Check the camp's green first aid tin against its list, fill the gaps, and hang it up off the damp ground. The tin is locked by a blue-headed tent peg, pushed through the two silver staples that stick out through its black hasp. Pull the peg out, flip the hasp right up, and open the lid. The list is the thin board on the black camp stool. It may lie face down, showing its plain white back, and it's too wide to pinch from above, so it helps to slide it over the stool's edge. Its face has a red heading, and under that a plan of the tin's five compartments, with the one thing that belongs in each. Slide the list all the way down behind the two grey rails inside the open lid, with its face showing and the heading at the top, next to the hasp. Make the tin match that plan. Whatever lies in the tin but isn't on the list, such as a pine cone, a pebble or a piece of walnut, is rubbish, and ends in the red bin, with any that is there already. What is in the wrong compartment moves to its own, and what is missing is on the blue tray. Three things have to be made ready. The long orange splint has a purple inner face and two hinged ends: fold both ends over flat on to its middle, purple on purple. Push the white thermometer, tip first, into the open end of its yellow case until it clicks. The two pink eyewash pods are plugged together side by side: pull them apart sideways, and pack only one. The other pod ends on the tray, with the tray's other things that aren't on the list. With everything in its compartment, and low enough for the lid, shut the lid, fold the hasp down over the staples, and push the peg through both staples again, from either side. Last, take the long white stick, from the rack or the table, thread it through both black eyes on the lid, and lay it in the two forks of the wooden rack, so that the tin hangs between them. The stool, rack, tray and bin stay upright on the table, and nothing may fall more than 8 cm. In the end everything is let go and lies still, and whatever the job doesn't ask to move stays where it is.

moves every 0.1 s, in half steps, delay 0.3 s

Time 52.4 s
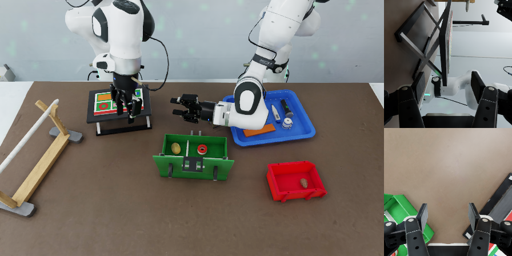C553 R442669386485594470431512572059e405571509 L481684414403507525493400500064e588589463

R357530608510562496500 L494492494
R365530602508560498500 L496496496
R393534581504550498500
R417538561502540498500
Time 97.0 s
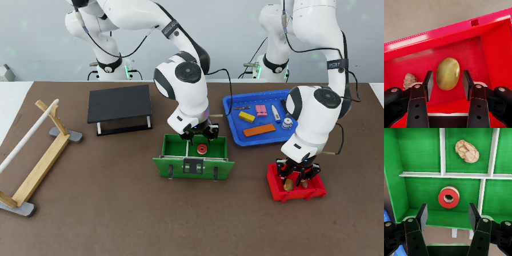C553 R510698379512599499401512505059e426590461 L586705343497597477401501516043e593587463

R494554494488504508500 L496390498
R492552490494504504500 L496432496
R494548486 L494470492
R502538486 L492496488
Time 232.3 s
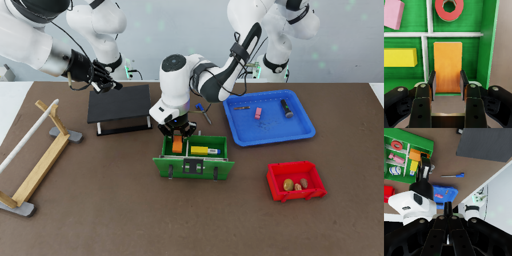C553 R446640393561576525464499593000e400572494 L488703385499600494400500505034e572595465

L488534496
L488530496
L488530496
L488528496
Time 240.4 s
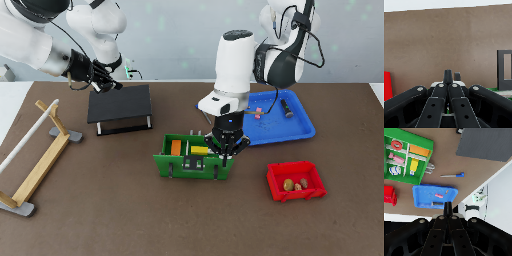C553 R446640393561576525464498593000e400572494 L524663339497589454400500507000e587585469

L507526606512494500500
L507532600512494502500
L505534596512494502500
L503540592512494504500
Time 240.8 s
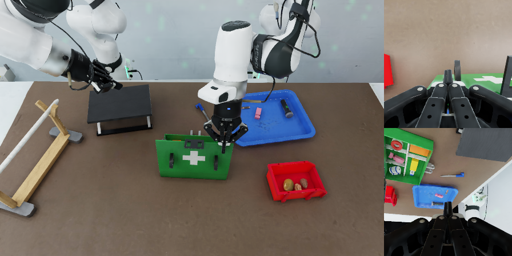C553 R446640393561576525464498593000e400572494 L525665351498590457400501508000e589580477

L501542588512494504500
L499548582512494506500
L497552576512496506500
L495558570514496506500
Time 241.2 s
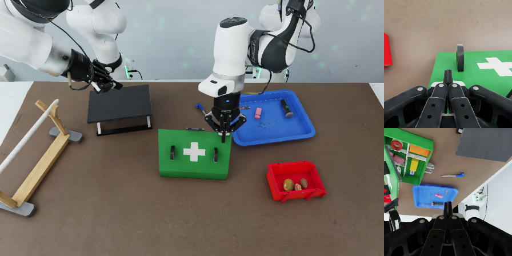C553 R446640393561576525464498593000e400572494 L526670364499592462400503508000e592577483

L493562564516494506500
L491564554516494504500
L489564546516494504500
L488562534516494506500
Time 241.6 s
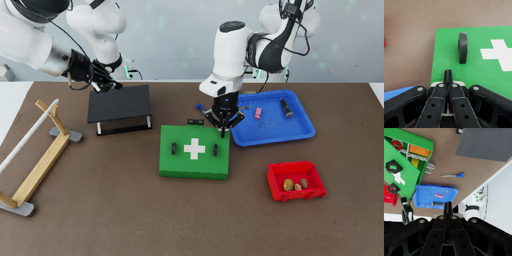C553 R446640393561576525464498593000e400572494 L527679374500594467400503508000e593576486

L484562524516494506500
L480554512514496506500
L478546504512496506500
L476532498510498506500
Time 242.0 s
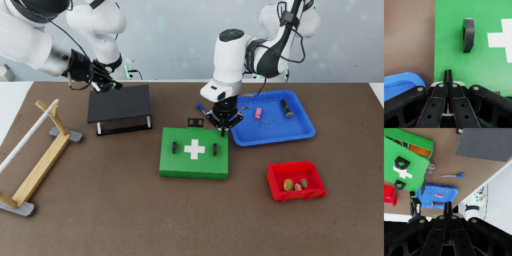C553 R446640393561576525464498593000e400572494 L529688382501597474400503507000e592576486

L478522496508498506500
L478514494506500504500
L478510492506500504500
L478514490506500504500
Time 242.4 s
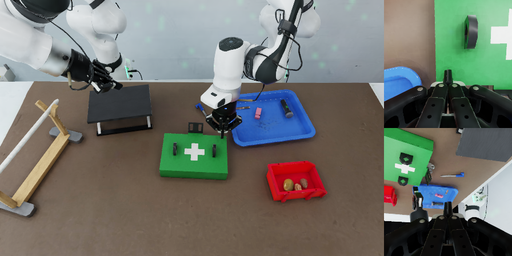C553 R446640393561576525464498593000e400572494 L529694384501598478400502506000e591577484

L478518490506500504500
L478522490506500506500
L476524490506500506500
L476522488506500506500
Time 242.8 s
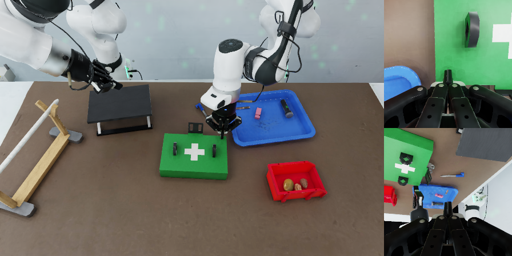C553 R446640393561576525464498593000e400572494 L529696384501598479400502506000e591578483

L478522488506500504500
L478516488506500504500
L480514488506500504500
L478502486506500504500
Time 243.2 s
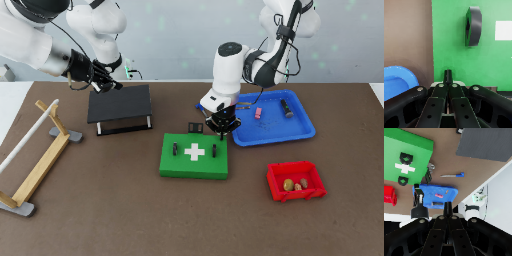C553 R446640393561576525464498593000e400572494 L529698385501598480400502506000e590578482

L478492486506498504500
L476472484506498504500
L474454484506498504500
L462448488508500504500
L450446495510500502500
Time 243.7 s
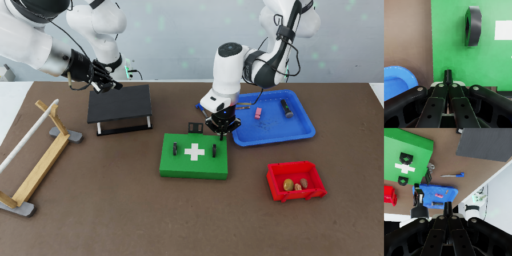C553 R446640393561576525464498593000e400572494 L529698385500598480400502506000e590578482

L430458507512500502500
L416472513514500502500
L404486517514498502500
L396498515516498502500
